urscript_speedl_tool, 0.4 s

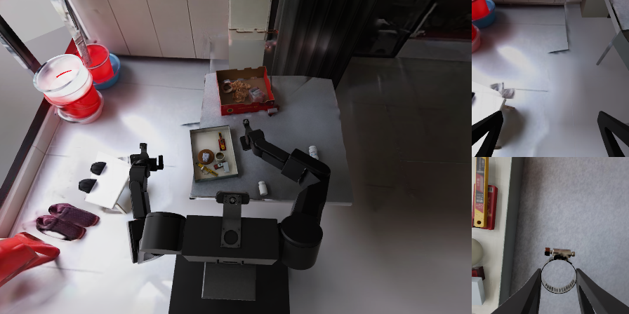R 77 1171 689, -11 94 32, 95 0 31, 34. L -394 1155 609, 0 62 78, 100 3 -2, 99. Camera 1255, 1 88 47, 100 -1 0

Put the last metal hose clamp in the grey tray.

speedl(in_tool([-0.015, -0.135, -0.009, 0.01, 0.00, -0.07]), a=5) # right
rq_move(255) # right
speedl(in_tool([0.000, 0.000, 0.000, 0.00, 0.00, 0.00]), a=5) # left
rq_move(3) # left
